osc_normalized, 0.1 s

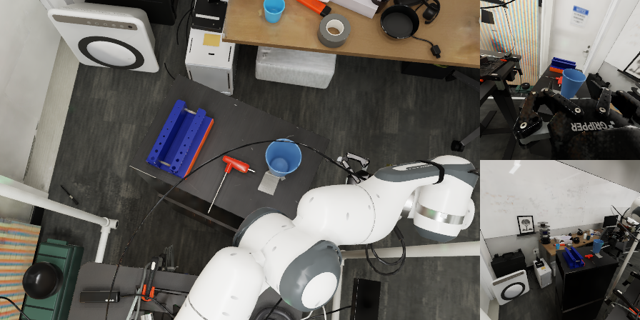R 490 -250 160, 12 98 -18, 98 -9 17, 88. Camera 244 -86 1257, 23 4 -97, 16 -99 0

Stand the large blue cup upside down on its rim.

[0.005, 0.013, -0.073, 0.042, 0.020, -0.063, -0.97]
